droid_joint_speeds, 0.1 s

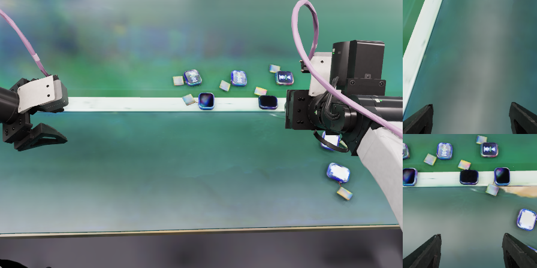R joints -2 74 58 -36 -2 -2, 349 -240 197, 61 0 -79, 0 -100 -1, 53. L joints 17 104 81 -69 38 94, 342 230 149, 15 -59 -79, -97 -24 0, 67. Camera -7 2 715, 50 -7 -86, -4 -100 6

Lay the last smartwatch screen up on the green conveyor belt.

[-0.02, -0.02, -0.03, 0.02, -0.04, 0.01, 0.39, 0.00, 0.00, 0.00, 0.00, 0.00, 0.00, 0.24]
